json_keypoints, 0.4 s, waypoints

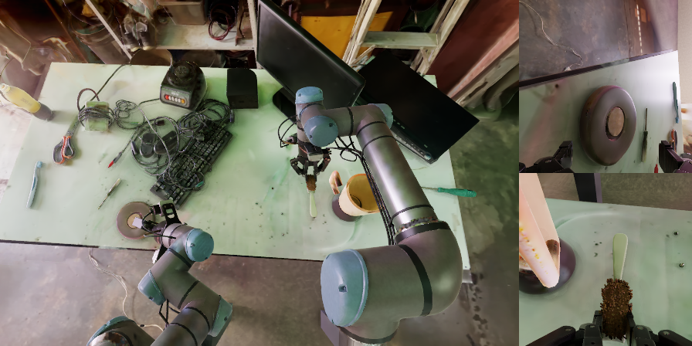R 599 -76 57, -53 -14 -84, -18 98 -5, 26. L 398 461 78, 20 75 -63, 17 61 78, 87. Camera 321 58 948, 31 5 -95, 6 -100 -3
{"right": {"points": [661.9, -58.8, 157.3, 602.8, -98.0, 57.8, 594.7, -53.0, 55.5]}, "left": {"points": [373.6, 371.2, 154.0, 406.8, 493.7, 119.7, 389.0, 428.4, 36.7]}}

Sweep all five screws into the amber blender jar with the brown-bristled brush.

{"right": {"points": [662.2, -42.2, 160.5, 598.4, -68.9, 62.0, 595.1, -48.7, 60.7]}, "left": {"points": [373.8, 371.3, 154.0, 407.0, 493.8, 119.9, 389.1, 428.4, 36.7]}}
